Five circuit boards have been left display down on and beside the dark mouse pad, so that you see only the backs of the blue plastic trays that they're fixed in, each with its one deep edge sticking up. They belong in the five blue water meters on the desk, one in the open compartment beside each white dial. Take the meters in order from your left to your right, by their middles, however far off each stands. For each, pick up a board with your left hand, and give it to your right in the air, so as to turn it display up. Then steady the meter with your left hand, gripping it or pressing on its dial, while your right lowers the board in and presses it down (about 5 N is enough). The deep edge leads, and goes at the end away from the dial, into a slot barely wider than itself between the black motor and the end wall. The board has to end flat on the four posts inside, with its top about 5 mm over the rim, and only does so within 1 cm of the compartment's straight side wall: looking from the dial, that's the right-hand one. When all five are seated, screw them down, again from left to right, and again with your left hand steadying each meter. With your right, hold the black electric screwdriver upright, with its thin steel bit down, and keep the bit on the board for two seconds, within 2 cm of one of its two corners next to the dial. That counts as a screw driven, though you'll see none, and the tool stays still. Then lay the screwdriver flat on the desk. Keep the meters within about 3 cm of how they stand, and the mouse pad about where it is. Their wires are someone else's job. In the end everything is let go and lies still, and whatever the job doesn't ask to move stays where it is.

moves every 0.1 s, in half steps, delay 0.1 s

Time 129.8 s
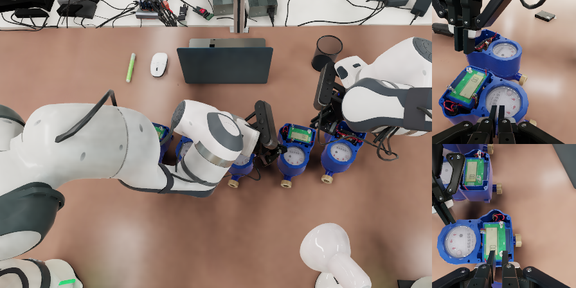C565 R558697357465593510529501596012e621574262 L531705344575567503510493401004e415593284

R526492473500500500530 L287442519469474520522
R520498479500500500519 L285444514467474519514
R518498482500500500535 L288446508470474518522
R517496484500500500523 L291446506470472518514
R516494486502500501531 L295448503472470519509
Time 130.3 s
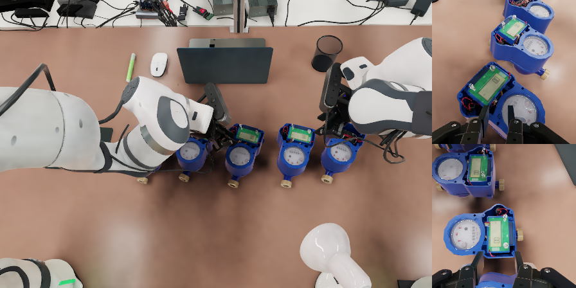C565 R560697355466593510529501596054e622573257 L492705353560580503532480407036e399581280

R513492489502500501520 L300450503472468519500
R509492491502500501513 L302452502475468518500
R505494496500500500505 L302454502477466517500
L304454503479466518500
L306456504479464518500
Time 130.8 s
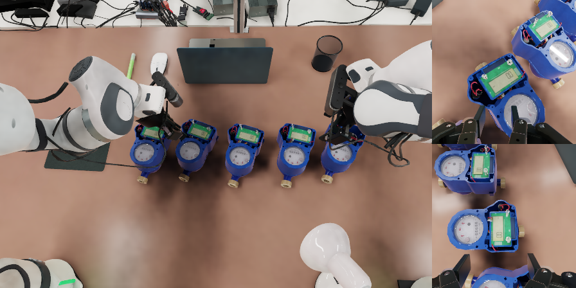C565 R562695353466593510529500596074e622572255 L454705359544590502555475420036e384575276

R498504504 L308456505481464519500
R498504504 L308458508484462518500
R498504504 L309460510487462520500
R496504503 L310462509487462520500
R495504504 L312464510489460521500
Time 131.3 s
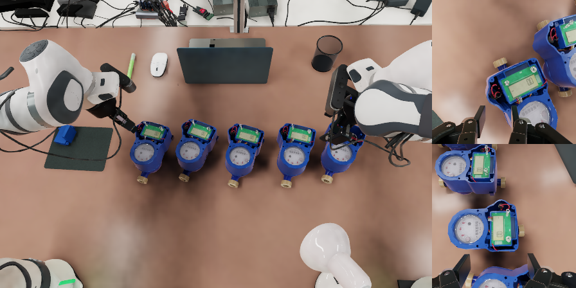C565 R562695353466593510529500596074e622572254 L416705364527596500576479439036e373573272

R495504504 L313464512491460522500
R495504504 L312466514493460521500
R495504504 L314466515495460522500
R495504504 L321474519497460523500
R495502504 L329482521497462523500
